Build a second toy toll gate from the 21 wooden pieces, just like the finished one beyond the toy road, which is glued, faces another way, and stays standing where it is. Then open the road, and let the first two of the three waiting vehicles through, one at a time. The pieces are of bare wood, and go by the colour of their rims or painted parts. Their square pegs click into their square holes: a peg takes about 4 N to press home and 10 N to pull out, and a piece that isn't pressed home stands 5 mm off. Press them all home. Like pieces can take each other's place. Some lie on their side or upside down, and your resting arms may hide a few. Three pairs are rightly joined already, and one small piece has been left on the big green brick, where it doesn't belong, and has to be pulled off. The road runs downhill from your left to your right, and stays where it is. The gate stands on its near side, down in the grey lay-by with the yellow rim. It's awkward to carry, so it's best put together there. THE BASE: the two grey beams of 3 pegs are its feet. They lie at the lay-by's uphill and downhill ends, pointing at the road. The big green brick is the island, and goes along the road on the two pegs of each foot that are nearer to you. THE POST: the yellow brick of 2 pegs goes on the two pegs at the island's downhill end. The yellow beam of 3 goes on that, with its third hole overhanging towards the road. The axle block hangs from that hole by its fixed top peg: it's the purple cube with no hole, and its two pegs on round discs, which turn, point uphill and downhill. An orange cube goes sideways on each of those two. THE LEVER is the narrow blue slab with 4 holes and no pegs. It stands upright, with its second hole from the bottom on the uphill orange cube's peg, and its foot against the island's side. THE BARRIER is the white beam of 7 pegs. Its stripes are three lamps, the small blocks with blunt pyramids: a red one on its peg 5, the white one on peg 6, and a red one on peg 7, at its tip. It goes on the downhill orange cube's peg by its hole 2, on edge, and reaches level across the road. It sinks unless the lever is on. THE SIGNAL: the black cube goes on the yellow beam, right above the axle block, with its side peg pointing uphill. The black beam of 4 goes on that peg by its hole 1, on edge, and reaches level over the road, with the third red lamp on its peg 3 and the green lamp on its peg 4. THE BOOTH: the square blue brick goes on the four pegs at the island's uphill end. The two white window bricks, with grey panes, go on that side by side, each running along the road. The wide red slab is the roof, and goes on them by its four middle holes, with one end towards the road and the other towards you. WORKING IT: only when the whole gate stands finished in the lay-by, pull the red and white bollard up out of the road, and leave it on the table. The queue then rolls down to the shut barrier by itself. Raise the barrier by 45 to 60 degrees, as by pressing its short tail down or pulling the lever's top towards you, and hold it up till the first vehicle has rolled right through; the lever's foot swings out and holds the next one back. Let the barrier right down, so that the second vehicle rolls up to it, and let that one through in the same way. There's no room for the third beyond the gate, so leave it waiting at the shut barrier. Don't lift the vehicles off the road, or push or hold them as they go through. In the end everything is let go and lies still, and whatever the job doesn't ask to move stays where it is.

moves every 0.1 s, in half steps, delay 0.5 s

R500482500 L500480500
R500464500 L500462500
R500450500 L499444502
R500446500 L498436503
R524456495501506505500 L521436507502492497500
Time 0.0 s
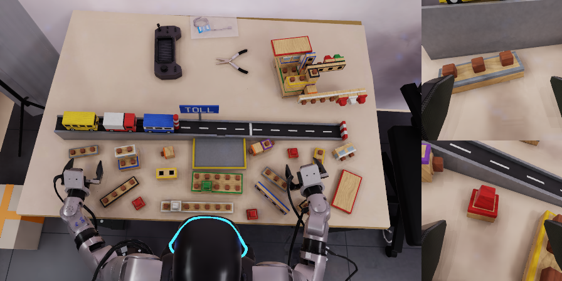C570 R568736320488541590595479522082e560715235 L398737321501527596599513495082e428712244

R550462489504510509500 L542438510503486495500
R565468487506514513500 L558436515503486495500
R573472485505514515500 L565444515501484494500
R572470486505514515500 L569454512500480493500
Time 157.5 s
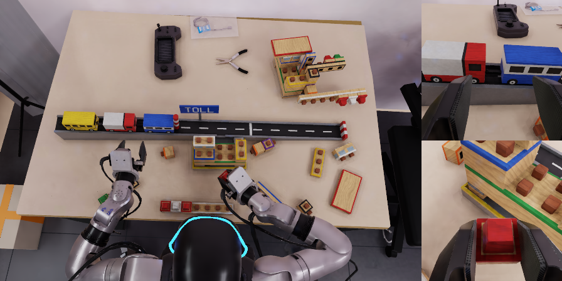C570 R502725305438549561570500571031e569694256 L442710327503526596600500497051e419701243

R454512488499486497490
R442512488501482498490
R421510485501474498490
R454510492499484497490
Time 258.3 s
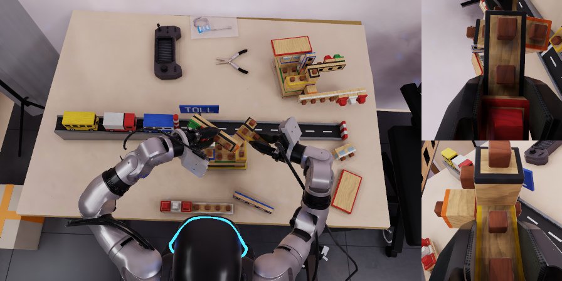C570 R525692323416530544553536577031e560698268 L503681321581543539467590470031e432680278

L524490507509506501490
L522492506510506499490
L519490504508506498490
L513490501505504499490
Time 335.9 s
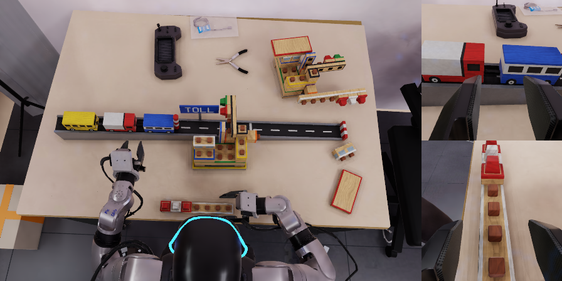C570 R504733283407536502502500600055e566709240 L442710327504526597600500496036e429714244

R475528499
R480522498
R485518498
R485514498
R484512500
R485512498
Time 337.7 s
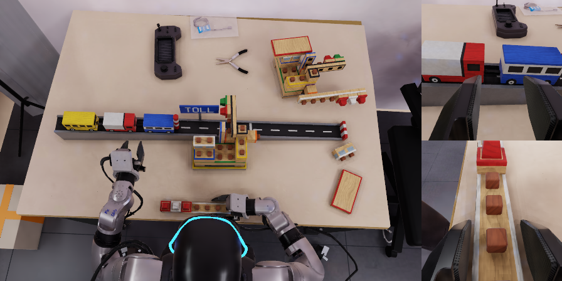C570 R498742284407536503503500600031e561714242 L442710327504526597600500496036e429714244

hold
hold
hold
R499470506499504502490
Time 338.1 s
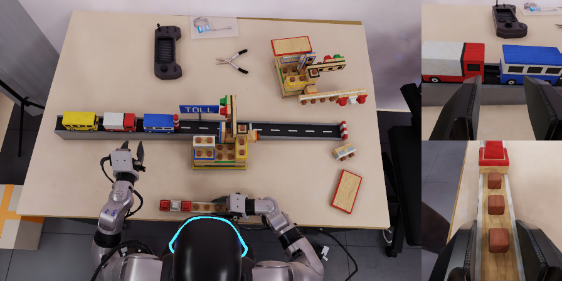C570 R497742283407536502503500600031e561714242 L442710327504526597600500496036e429714244

R502440513498508503490
R501432514498508503490
R502428520497510505490
R504426525496514507490
R508418530495516509490
R506442522496512507490
R508444526496514507490
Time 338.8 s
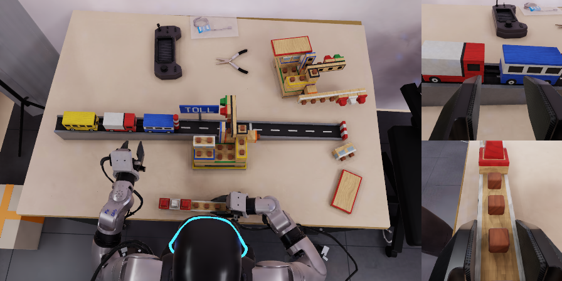C570 R497735284406534504505502600031e563712243 L442710327504526597600500496036e429714244

R511438534495518509490
R514422540493522512490
R512446528495516509490
R516452532492520509490
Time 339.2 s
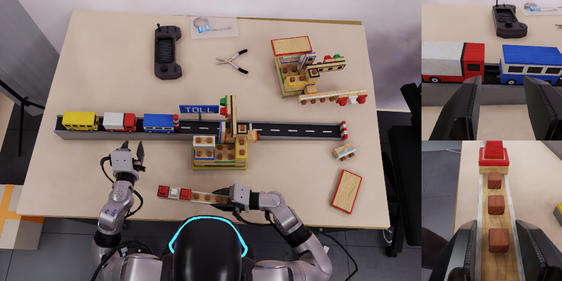C570 R498723289405530510513506599031e565709244 L442710327504526597600500496036e429714244

R521446544490524513490
R521448544493524512490
R523456543490524513490 L529496503497500501500
R527462545489526515490 L559490506493498500500
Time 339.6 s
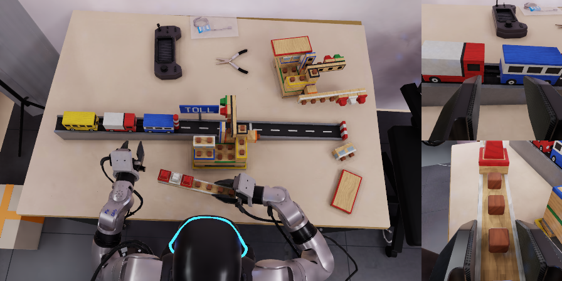C570 R499713294405525519522511597031e566708247 L442710327504526597600500496036e429714244

R527462545489526515490 L573492505491500499500
R528468544489526515490 L577500503487502499500
R530472545488526516490 L579504504486502501500
R532476541490524517490 L579502504486502501500
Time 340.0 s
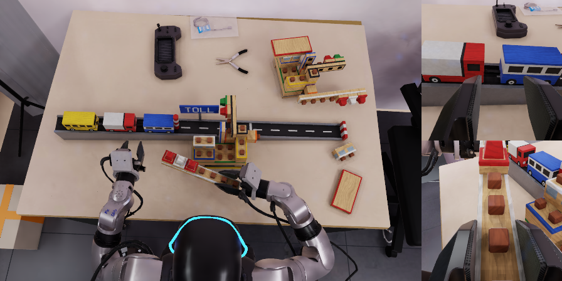C570 R502705300407520529533518593031e566707249 L442710327503525597600501497036e430714246

R533480542490524517490 L580502502486502501500
R536482541488526516490 L581502503485502503500
R534484538489524515490 L576502504486502504500
R535484536490522517490 L578502505486502504500e556486544
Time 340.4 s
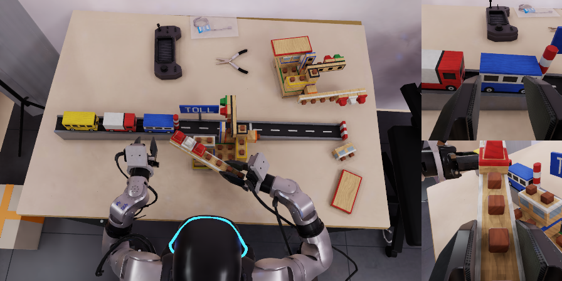C570 R506700307410515542544529585031e565707251 L455706329502528596600499498036e437716256

R536486537489524519490 L582500506486502504500e558482540
R536488534490522517490 L582498506487504502500
R537488533487522518490 L585500505486504501500
R539490532486522520490 L585496505487502502500
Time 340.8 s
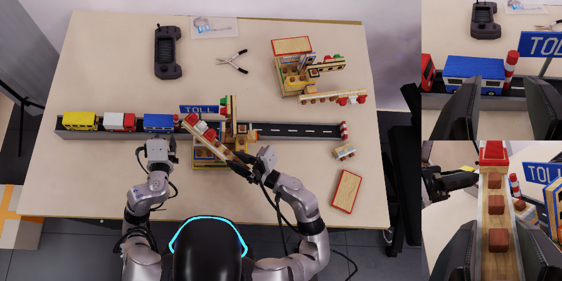C570 R511699313416510553552541575031e564708251 L468704330501534594600499499036e448716267

R536490530487522518490 L580494505488502500500
R537490528489520519490 L577494507491500504500
R540492527488522521490 L576492509490500506500
R536492525488520521490e485512505 L569492508491500504500
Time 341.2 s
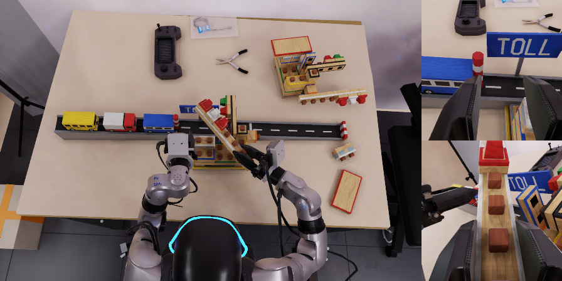C570 R516698319422506562556552565031e563709251 L480703332500540592600500500036e460713273

R541492526486522524490e483514506 L570494503494502503500
R545496526482522527490 L568494502495502504500
R550496526480524530490 L554494499e544482491
R549496523481522533490 L534496497e536492486
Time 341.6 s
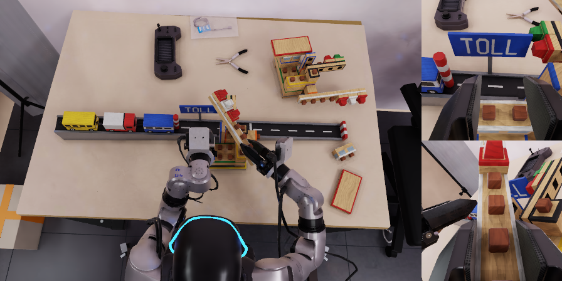C570 R521698323429503571556564553031e561711251 L494701333500546589600499501036e472709276

R548500521483522534490 L511498497
R546506520480522535490e473518507 L507494500
R544518516480520535490e466522506 L514494496
R541526512482518536490 L515494495
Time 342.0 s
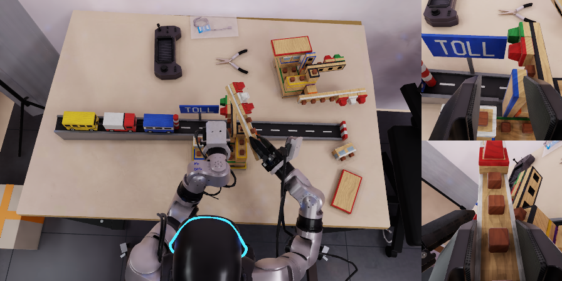C570 R528699327439502579551578537031e558713252 L504700334499549587600500501036e479705276

R541542509483516534490 L512494495e520498489
R536554509484514537490 L509494496e521498487
R528560507486512533490e468518500 L500496500
R518554505490510529490e465516505 L494498503
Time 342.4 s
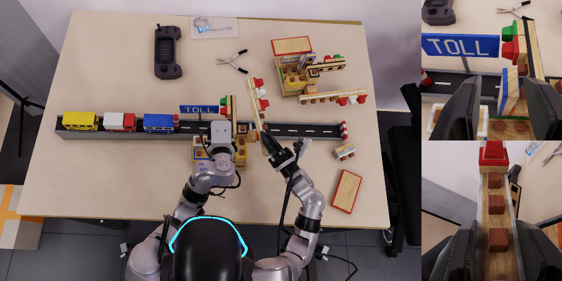C570 R535701331450501587536591520031e555716252 L504701335498550587600500502036e483704275

R512548503491506520490
R508534502495504513490 L504500498
R502526501498500508490
R497524501499500506490
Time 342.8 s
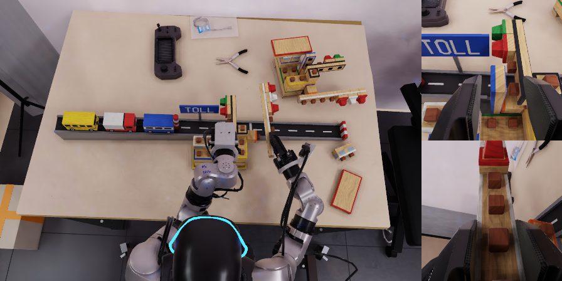C570 R541711332459501591515599506031e550719251 L505700334500549587600501500036e485704274

R496520500e484502507 Le512500491
R495516501501500503490e483502509 Le512498491
R495512501
R497510501502498501490
